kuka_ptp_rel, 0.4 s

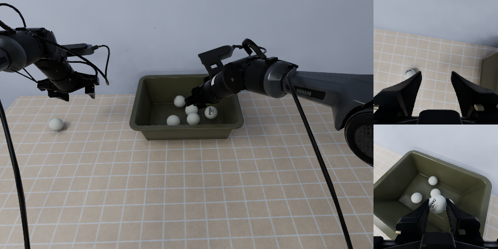R joints 29 128 -100 2 25 -1, 514 -7 105, 57 32 -75, 50 -87 1, 39. L joints 6 123 -103 0 49 -5, 526 339 113, 41 7 -91, 16 -99 -1, 65. Camera 15 23 519, 69 2 -72, 0 -100 -2

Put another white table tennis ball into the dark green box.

R: PTP_REL {A1 3.59, A2 8.69, A3 -9.46, A4 0.30, A5 -2.92, A6 -0.08}
R: GRIP(34.5)
L: PTP_REL {A1 5.21, A2 -0.22, A3 2.83, A4 -1.63, A5 -2.58, A6 3.45}
L: GRIP(65.6)
